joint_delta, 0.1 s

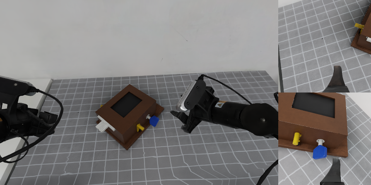R joints 34 75 -39 42 5 -65, 298 -78 204, 61 50 -61, 76 -60 27, 58. L joints -1 48 -44 -2 51 15, 228 293 266, 65 -5 -76, -25 -96 -15, 45. Camera 11 38 597, 66 2 -75, 0 -100 -3

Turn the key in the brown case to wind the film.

R399408472408621571501 L500500500500500500501
